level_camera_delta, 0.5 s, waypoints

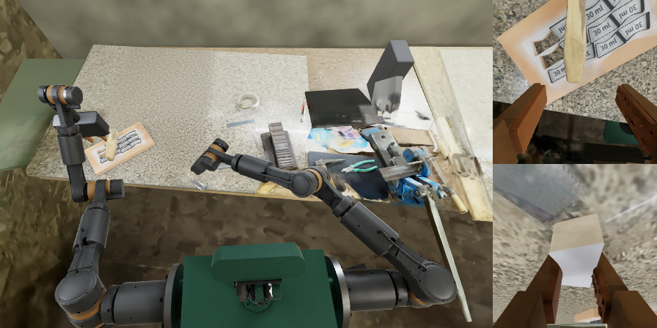R -185 975 540, -37 89 26, -58 0 -81, 16. L -561 844 569, 0 99 12, 100 -1 10, 44. Camera 996, 0 88 48, 100 0 0

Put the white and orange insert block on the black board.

R499465501501500501495 L500500500500500500501
